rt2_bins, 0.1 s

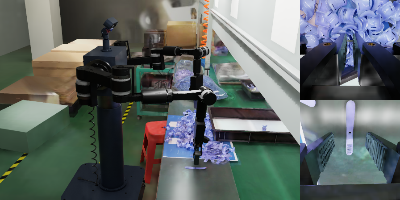R 584 -401 53, -5 -1 -100, 6 -100 1, 48. L 588 171 115, 3 -1 -100, 51 86 0, 8. Base. Camera 533 -1770 856, -12 93 -34, 99 13 0

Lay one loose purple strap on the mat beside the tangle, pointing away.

0 128 128 129 128 128 131 106 133 129 129 127 125 128 238 128 128 128
